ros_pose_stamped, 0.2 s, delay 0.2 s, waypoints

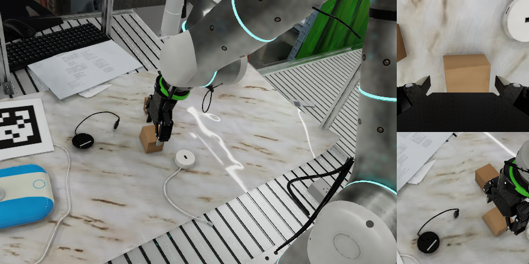R 566 9 46, 2 9 -100, -98 21 0, 88. Camera -33 464 831, 49 -52 -70, -54 -81 23
pose: {position: {x: 0.5660, y: 0.0087, z: 0.0460}, orientation: {x: -0.629, y: 0.776, z: 0.028, w: 0.037}}
gripper: {position: 0.0879}

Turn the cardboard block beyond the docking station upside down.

pose: {position: {x: 0.5638, y: 0.0126, z: 0.0420}, orientation: {x: -0.638, y: 0.764, z: -0.061, w: -0.074}}
gripper: {position: 0.0884}
